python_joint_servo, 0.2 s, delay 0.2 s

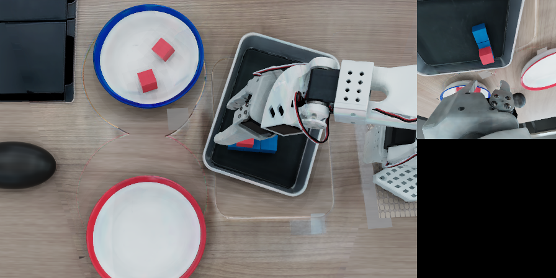R joints 9 -27 43 43 82, 213 -31 77, 49 -8 -87, 34 94 10, 35. Camera 234 124 666, 0 -21 -98, -100 -2 0
arm.servo_j([0.162, -0.467, 0.757, 0.753, 1.435])
arm.gripper.move(0.035)

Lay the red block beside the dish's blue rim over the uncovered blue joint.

arm.servo_j([0.231, -0.143, 0.430, 0.788, 1.171])
arm.gripper.move(0.036)
